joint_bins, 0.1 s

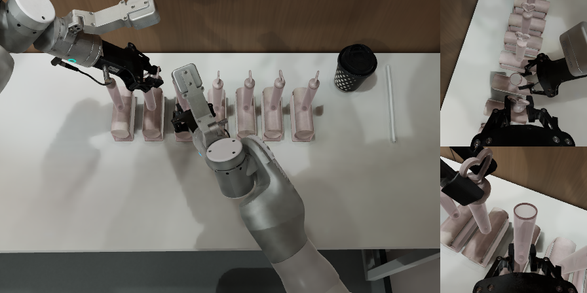R joints 31 -2 -35 -85 23 54 -17, 591 66 108, 77 35 -54, 44 -90 5, 19. L joints -98 32 104 -55 -59 22 -64, 596 121 215, 18 -63 -76, -97 -25 -2, 22. Camera 146 3 872, 42 -1 -91, 1 -100 2

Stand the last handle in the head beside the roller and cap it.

129 131 124 129 144 123 117 0 129 127 127 130 126 129 129 0
